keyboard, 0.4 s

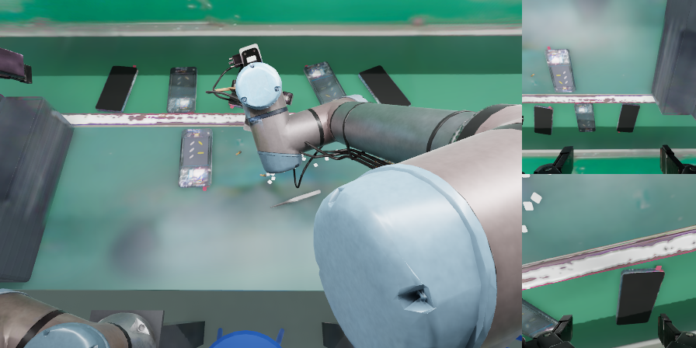R 0 650 528, 3 80 60, -97 -12 20, 88. L -367 327 300, -1 87 50, -100 -1 0, 87. Camera 780, -1 91 42, 100 1 0

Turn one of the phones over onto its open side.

R> a23 f56 w76 i1 e1 j1
